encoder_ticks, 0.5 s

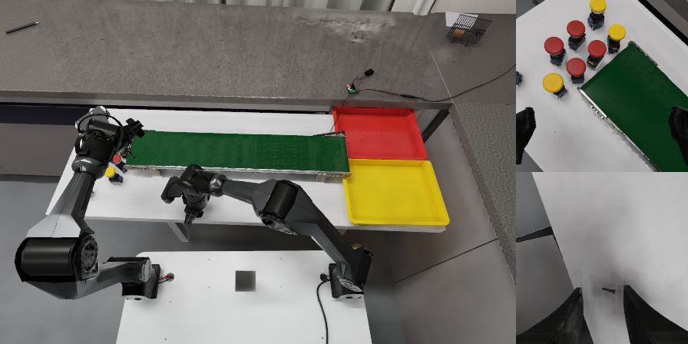R joints 64 133 -106 0 60 -8, 211 154 27, 4 12 -99, 96 -30 0, 32. L joints -1 75 -61 23 50 -56, 322 347 238, 51 32 -80, 67 -73 13, 100. Camera -153 -37 896, 50 0 -87, -1 -100 0
2781,3564,840,2053,2734,1958,32,2042,2896,1358,2312,2613,1416,100

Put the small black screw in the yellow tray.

2776,3570,844,2056,2726,1952,32,2042,2896,1358,2312,2613,1416,100
